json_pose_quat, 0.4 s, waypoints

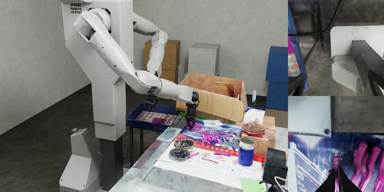R 528 99 23, 0 -2 -100, 3 100 -2, 5. L 224 201 72, -2 0 -100, -1 -100 0, 89. Base. Camera 884 -1673 888, -34 88 -34, 93 36 0
{"right": {"position": [0.528, 0.099, 0.023], "rotation": [0.001, 0.013, 1.000, -0.011], "gripper": 0.005}, "left": {"position": [0.224, 0.201, 0.072], "rotation": [0.000, -1.000, 0.003, 0.008], "gripper": 0.089}, "base": [0.000, 0.000, 0.000]}

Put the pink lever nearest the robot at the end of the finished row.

{"right": {"position": [0.531, 0.099, 0.014], "rotation": [0.003, 0.018, 1.000, -0.008], "gripper": 0.000}}
